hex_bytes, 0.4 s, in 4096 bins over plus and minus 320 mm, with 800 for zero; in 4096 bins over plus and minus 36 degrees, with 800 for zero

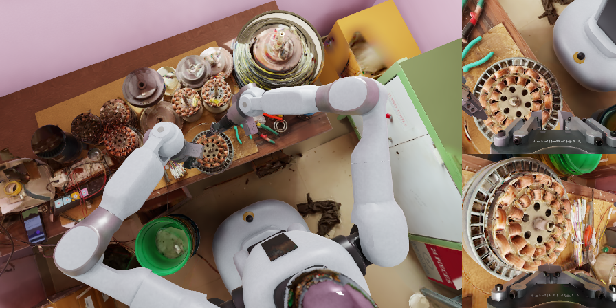R -95 1219 267, -60 77 -23, -68 -64 -35, 0. L -111 1155 161, 26 97 -5, -21 1 -98, 21. Camera 1735, 0 99 16, 100 0 0

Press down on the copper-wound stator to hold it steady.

8017CA83C800800800FFF7F97EF90080180A7FBD11
